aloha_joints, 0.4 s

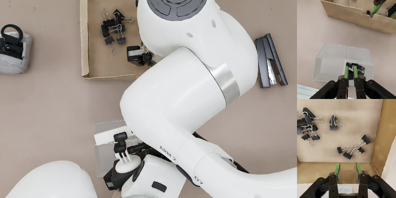R joints 39 15 -1 -112 3 123 34, 459 -47 66, -9 -1 -100, 8 -100 0, 36. L joints -55 -9 -6 -142 30 140 -101, 282 -2 92, 37 0 -93, 32 -94 13, 14. Camera 362 -8 805, 3 -1 -100, 0 -100 1
[-0.959, -0.157, -0.111, -2.486, 0.527, 2.450, -1.768, 0.17, 0.677, 0.259, -0.024, -1.952, 0.053, 2.143, 0.586, 0.44]

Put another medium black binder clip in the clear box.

[-0.959, -0.157, -0.111, -2.487, 0.527, 2.450, -1.768, 0.43, 0.677, 0.258, -0.024, -1.952, 0.053, 2.144, 0.586, 0.43]
